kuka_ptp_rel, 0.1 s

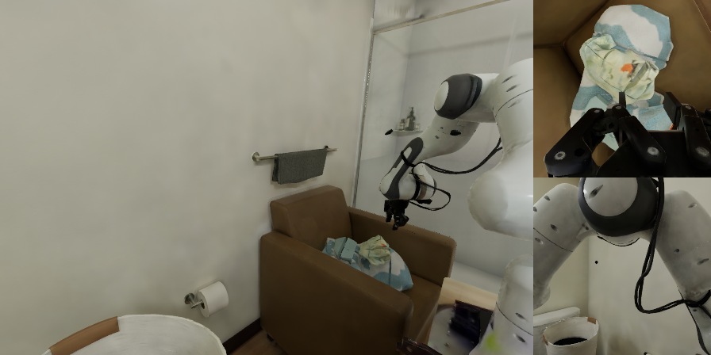R joints -67 45 7 -106 -10 168 -101, 354 -615 -2, 16 -27 -95, -72 62 -30, 50. Camera 131 530 458, 64 -73 -24, -75 -66 1

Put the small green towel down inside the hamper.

PTP_REL {A1 0.80, A2 1.18, A3 -0.73, A4 0.18, A5 1.43, A6 1.35, A7 2.59}
GRIP(49.8)
